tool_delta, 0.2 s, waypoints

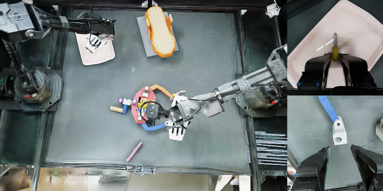R 133 845 138, 1 100 1, 18 -1 98, 37. L -213 916 519, -44 85 29, 55 1 83, 12. Camera 937, 1 96 28, 100 -1 0

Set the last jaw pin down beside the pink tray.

R500500500500500500499 L506501477497499504488
